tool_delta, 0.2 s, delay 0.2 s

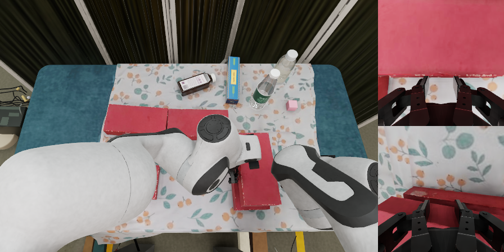R 299 742 150, -20 95 25, 3 26 -96, 40. L 156 741 157, 31 95 -5, 3 -6 -100, 40. Camera 852, 1 93 38, 100 -1 0

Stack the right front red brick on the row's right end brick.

R471510505500499501501 L508513503501502502499
